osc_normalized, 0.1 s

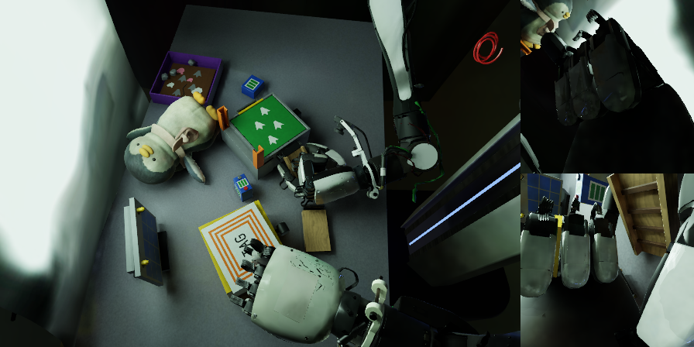R 388 19 47, 47 -50 -72, -75 -66 -3, 58, tips 39 114 71, 44 31 77, 24 75 5, 38 73 -10, 51 70 -25. L 437 282 188, 8 -74 -67, 93 -19 31, 36, tips 34 -100 76, 37 -38 78, 22 -73 12, 37 -72 -1, 51 -71 -14. Camera 461 380 678, 1 -46 -89, -100 -2 0

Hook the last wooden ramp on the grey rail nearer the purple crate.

[-0.016, 0.021, 0.057, 0.000, 0.002, 0.005, -0.33, 0.000, 0.000, 0.000, 0.000, 0.000, 0.000, 0.000, 0.000, 0.000, 0.000, 0.000, 0.000, 0.000, 0.000, 0.000, 0.000, 0.000, 0.000, 0.000, 0.000, 0.000, 0.16, 0.000, 0.000, 0.000, 0.000, 0.000, 0.000, 0.000, 0.000, 0.000, 0.000, 0.000, 0.000, 0.000, 0.000, 0.000]
